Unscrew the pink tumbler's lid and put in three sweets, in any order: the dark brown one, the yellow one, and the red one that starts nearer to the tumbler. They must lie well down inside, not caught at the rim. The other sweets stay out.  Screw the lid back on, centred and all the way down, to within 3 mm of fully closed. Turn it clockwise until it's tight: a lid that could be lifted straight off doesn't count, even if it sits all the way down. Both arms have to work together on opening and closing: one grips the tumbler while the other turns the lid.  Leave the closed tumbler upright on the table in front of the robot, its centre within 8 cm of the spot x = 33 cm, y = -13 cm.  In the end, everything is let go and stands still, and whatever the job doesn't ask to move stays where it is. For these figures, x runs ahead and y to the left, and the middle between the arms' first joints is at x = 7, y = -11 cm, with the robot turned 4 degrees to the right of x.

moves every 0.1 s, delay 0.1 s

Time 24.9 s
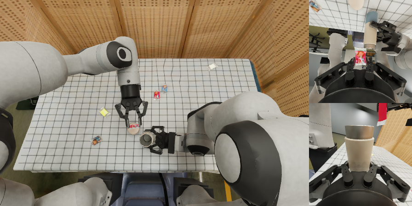C568 R487692280404523514509478597060e553559255 L480651286509545411599506513036e421557260

L516500480491504498490e508507510
L513499484493503498490
L507499492497501499490
L505500494497501499490
L506499492497501499490
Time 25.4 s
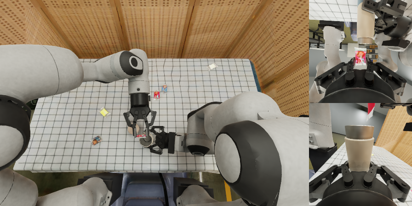C568 R487692280404523514509478597060e553559255 L487651276505530405600502506036e424561266

L508500490497502499490
L506501493498501500490
L505499496499501500490
L505499495498501499490
L505499494498501499490
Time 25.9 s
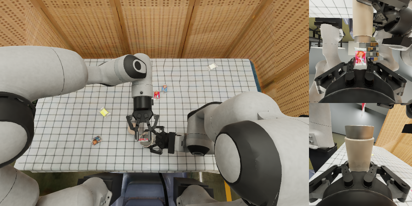C568 R487692280404523514509478597060e553559255 L490651272503524403600500503036e424563268

L505500494498501500490
L503500497
L502499499
L501499501
L501499502
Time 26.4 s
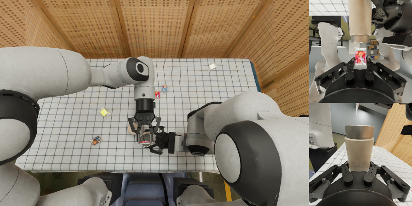C568 R487692280404523514509478597060e553559255 L491651270502522402600500502036e424564269

L501499501
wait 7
L499505501
L498509502
L498516503
L499518503
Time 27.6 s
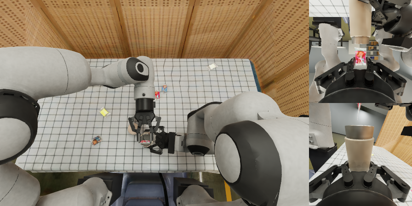C568 R487692280404523514509478597060e553559255 L491653271503523403600500503036e424565270

L500516503
L500508503
L499506503
L499507503
L500510502
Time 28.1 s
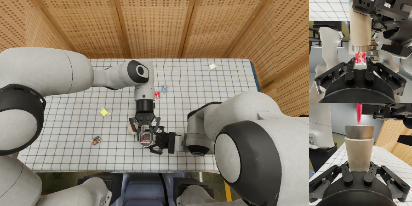C568 R487692280404523514509478597060e553559255 L491658272503522403600500503036e424568273

L500510502
L500508502
L500508503
L500505502
L500503501
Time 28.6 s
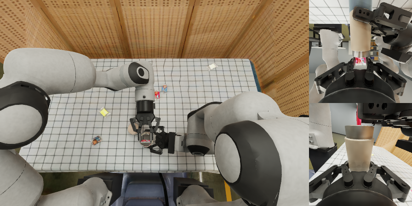C568 R487692280404523514509478597060e553559255 L491662273503522403600500503036e424570275

hold
hold
hold
L499501501500500499540
L499500502500500499540
L499500501500500500540
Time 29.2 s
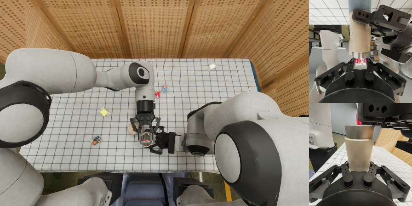C568 R487692280404523514509478597060e553559255 L491663273503522403600500503041e424570275

L500500500500500500540
L499486497504498502531
L497473494508495504522
L488478500513493506513
L480495507515492506500
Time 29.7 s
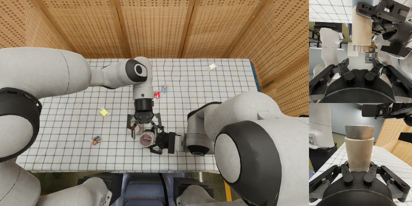C568 R487692280404523514509478597060e553559255 L490656273505530405600504506083e424564269

R512500496493500500490 L476514514513491505500
R523501490487500500490 L475519515511492505500
R529505489486500500490 L476519516512494505500
R525510490487500500490 L478518516512494505500
R512513494492499500490 L476518516512494505500
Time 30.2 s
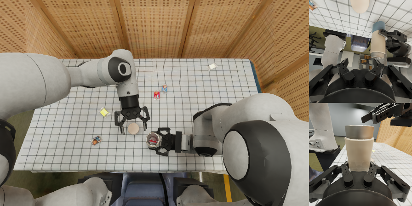C568 R495693277404525511510495599060e556559254 L478662281513552416597511522085e424554254

R504514498497499500490 L475518516512493505500
R500509500 L476518516512493505500
R500505499 L476518516512494505500
L475518516512494505500
L476518517512493505500
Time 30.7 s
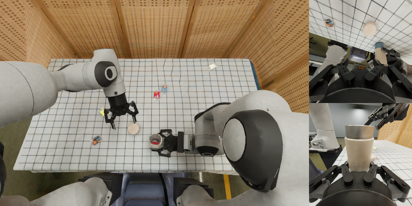C568 R497697276404525509509500600060e558562259 L465671290516570431592514536085e425550246

L475518516512493506500
L476518515512494506500
L477518516512494506500
L476518516512493505500
L475518517512493505500
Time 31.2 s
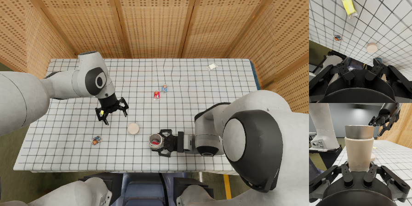C568 R497697276404526509509500600060e558562259 L453680299516585450586514550085e426548241

L475518516512494506500
L475519516512494506500
L476519516512493506500
L476521516512493505500
L477522516512494505500
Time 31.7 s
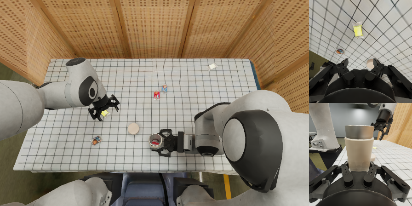C568 R497697276404526509509499600060e558562259 L440689308511595471578510562085e424548240

L480525515511494505500
L480527513511494505500
L485527510509495505500
L489524507508496504500
L493520506506497503500
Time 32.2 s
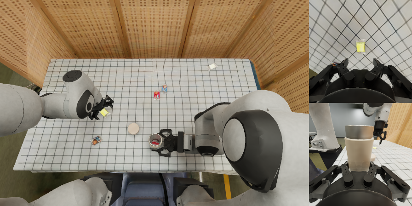C568 R497697276404526509509499600060e558562259 L431701315505599490570504571085e419550246

L496511504503498501500
L496509502502498501500
L497508503503498501500e503504508
L497511503503499502500e502505510
L499511500502499501500
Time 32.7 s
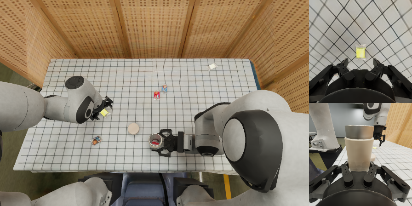C568 R497697276404526509509499600060e558562259 L428706317502600496568501573085e417553252

L498508502502499501500
L496507502502499501500
L498508502502499501500
L499507502502499500500
L499504501
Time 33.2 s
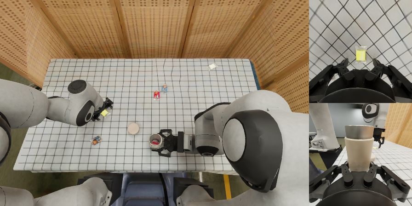C568 R497697276404526509509499600060e558562259 L427710318501600499567500574085e417555255

hold
hold
hold
L499501501500499500460
L498502501500499500460
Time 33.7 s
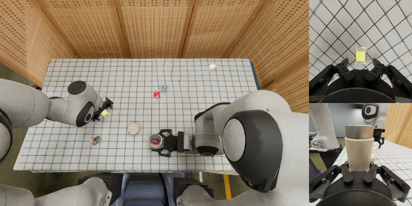C568 R497697276404526509509499600060e558562259 L427711318501600500566500575083e417555256

L498502501500500500460
L499502501500500500460
L500501501500500500460
L500500500500500500460
L501502500500500500460
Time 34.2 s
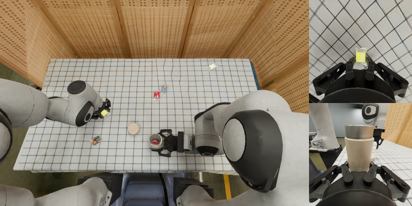C568 R497697276404526509509499600060e558562259 L426711318500600500566500575041e417555256

L501502499500500500461
L501502499500500500461
L501502499500500500461
L503486498496502498490
L505471497491504496490
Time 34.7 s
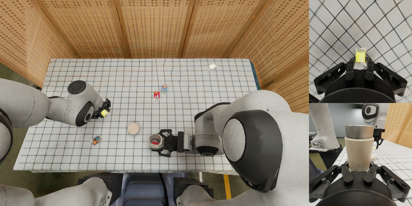C568 R497697276404526509509499600060e558562259 L427711318501600500567500574039e417555255

L513458494486505494490
L521458492485506493490
L531471488485506492490
L527478489486506493490
L525482489486506494490
